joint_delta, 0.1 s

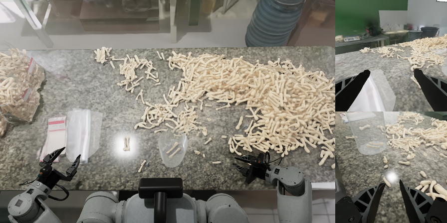R joints -157 -48 152 -121 32 11 71, 236 -324 127, 45 64 -62, 82 -58 1, 32. L joints 128 -76 -163 -123 -29 28 -77, 257 399 226, 88 -39 -26, -41 -91 -3, 82. Camera -23 -37 1195, 44 2 -90, 0 -100 -2

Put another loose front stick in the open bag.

R499492496512500489501501
